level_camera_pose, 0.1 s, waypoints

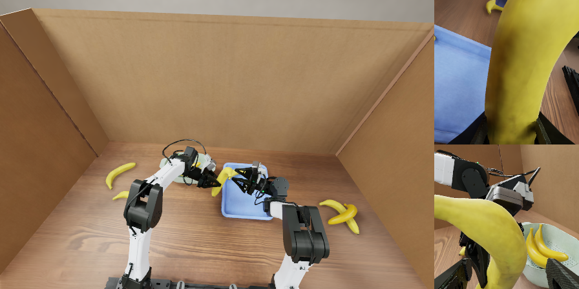R 94 650 437, -93 -9 36, 34 18 92, 58. L 19 715 436, 92 31 -23, -5 -49 -87, 32. Camera 901, 1 72 69, 100 -2 0
R524663359407491536534518592058 L505679359592531477495451413032

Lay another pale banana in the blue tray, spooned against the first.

R524663359408490537535518592058 L505675360593529478493454412000
